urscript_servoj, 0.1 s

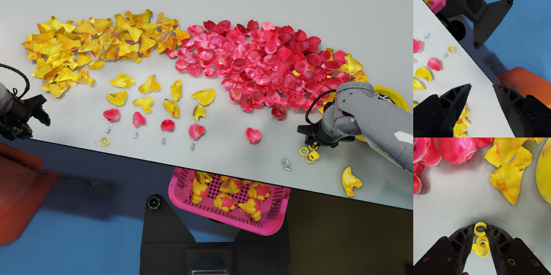R joints -16 -29 -12 -91 146 40 -54, 388 -305 14, 0 1 -100, -20 -98 0, 23. L joints -1 -13 12 -84 10 -42 -74, 389 457 132, 0 0 -100, -64 76 1, 43. Camera 129 1 853, 32 1 -95, 1 -100 -1
servoj([-0.2873, -0.5036, -0.2047, -1.5796, 2.5473, 0.7068, -0.9371]) # right
rq_move(180) # right
servoj([-0.0164, -0.2294, 0.2071, -1.4660, 0.1775, -0.7356, -1.2942]) # left
rq_move(116) # left

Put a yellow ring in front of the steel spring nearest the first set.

servoj([-0.2803, -0.4939, -0.2025, -1.5927, 2.5535, 0.7116, -0.9473]) # right
rq_move(255) # right
